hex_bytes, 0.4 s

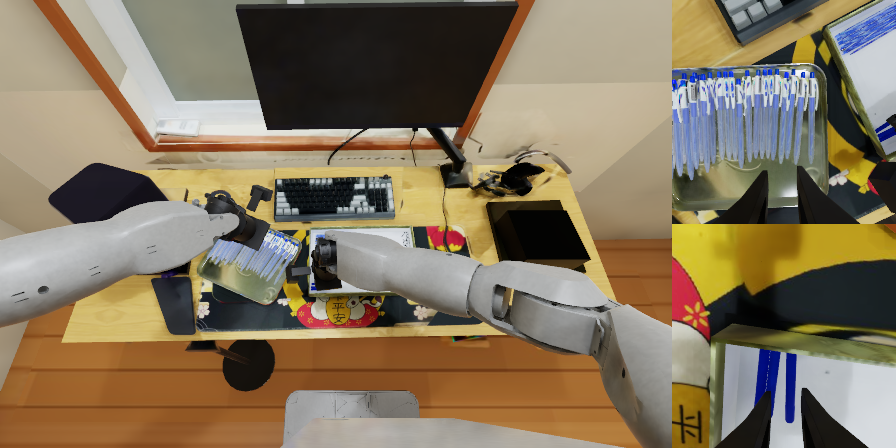R -36 902 290, -12 99 -3, -16 1 99, 18. L -192 738 355, 13 95 27, 91 -1 -42, 18. Base. Head 0 63. Camera 925, 0 89 46, 100 0 0

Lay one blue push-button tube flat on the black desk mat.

7C77AB7EE81E80B7F9CB9800800800800800800CB8800800800800800
